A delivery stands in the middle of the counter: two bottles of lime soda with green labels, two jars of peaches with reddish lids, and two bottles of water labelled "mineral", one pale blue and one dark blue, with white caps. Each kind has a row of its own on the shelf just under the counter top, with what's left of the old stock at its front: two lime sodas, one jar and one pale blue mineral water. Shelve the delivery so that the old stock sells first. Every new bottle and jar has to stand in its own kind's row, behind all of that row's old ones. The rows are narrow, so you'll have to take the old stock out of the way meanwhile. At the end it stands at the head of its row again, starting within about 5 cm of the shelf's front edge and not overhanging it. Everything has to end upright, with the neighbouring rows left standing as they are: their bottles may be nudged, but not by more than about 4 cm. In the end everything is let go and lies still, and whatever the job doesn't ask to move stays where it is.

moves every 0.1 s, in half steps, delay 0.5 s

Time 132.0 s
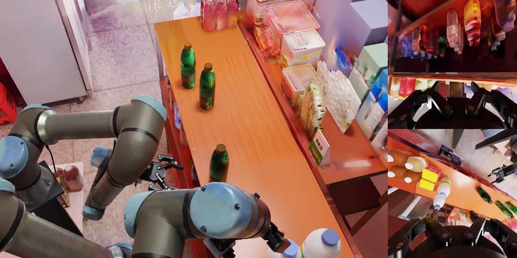C554 R535689323537587531437498578088 L489794403596523483518500598088

L541582456
L555622433
L559654414500498503500
L552674402
L537680396
L521678397
L504664407
L494642422
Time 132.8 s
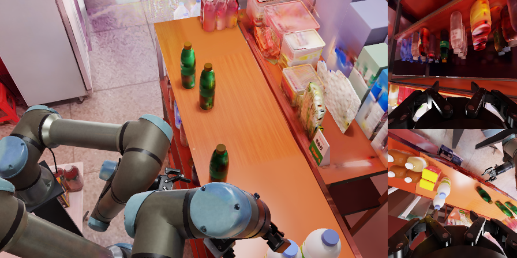C554 R535689323537587531437498578088 L496810394596523483518500598088

L489610443500500497500
L491570464
L495530487
L500506497
hold
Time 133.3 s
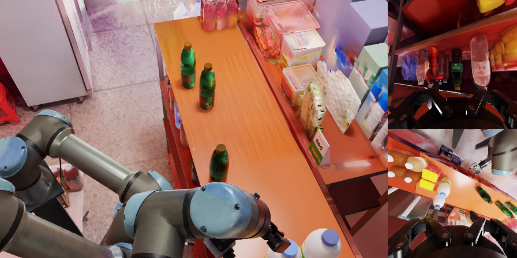C554 R535689323537587531437498578088 L502849372596523484517500599088

hold
hold
L515512503499494502500
L546536511500480503500
L582562519499462502500
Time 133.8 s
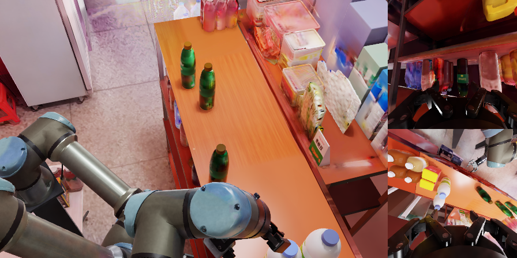C554 R535689323537587531437498578088 L501861366596522483517500599088

L597570522500452500500
L588558518500454500500
L558536512501468498500
L527516504501484498500
L504506501
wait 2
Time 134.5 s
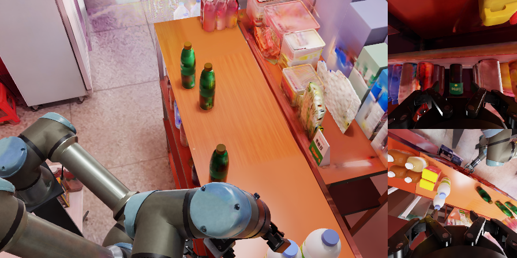C554 R535689323537587531437498578088 L515871369597523506494500600088

hold
hold
L524486500
L549470500
L574454503
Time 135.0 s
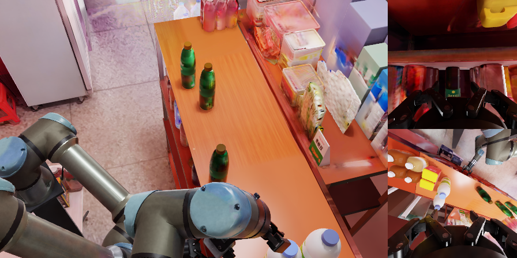C554 R535689323537587531437498578088 L521874370596522516483500599088

L576450503
L579450507
L579448510
L571454511
L562458510
L535476506
L518486503
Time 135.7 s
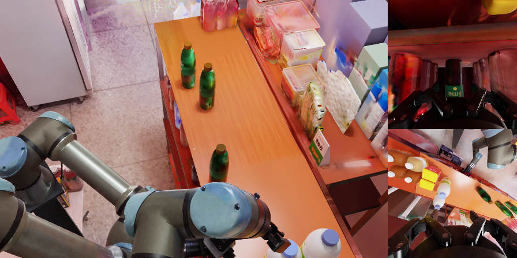C554 R535689323537587531437498578088 L532868371596523517483500599088

L503496500
L503496500
L503496500
hold
hold
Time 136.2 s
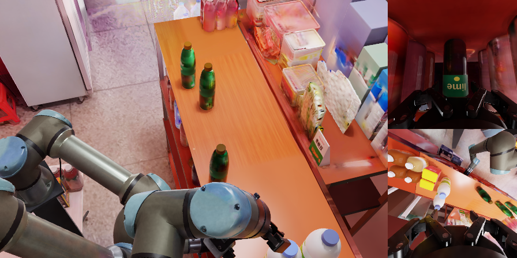C554 R535689323537587531437498578088 L545860373596523517483500599088

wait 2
L500500500500500500460
L500500500500500500460
L500500500500500500460
L500500500500500500460
L475482487500512500460
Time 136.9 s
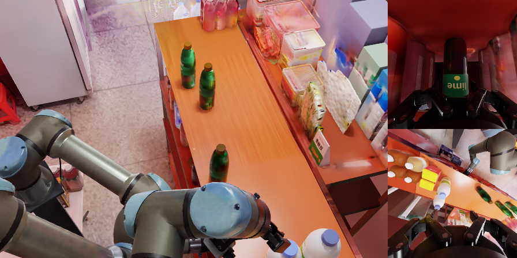C554 R535689323537587531437498578088 L545859373596522516483500599088

L450466477500524500460
L416442473500536500460
L401432477500536500490
L390426483500536500490
L391426481498536499490
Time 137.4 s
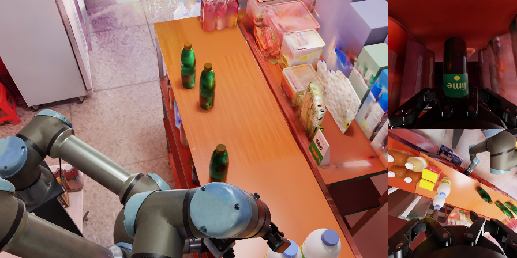C554 R535689323537587531437498578088 L545859372596523516484500599062

L393422485498534499490
L395418492500532500490
L407408507500522500490
L416400519500514500490
L434390534498500499490
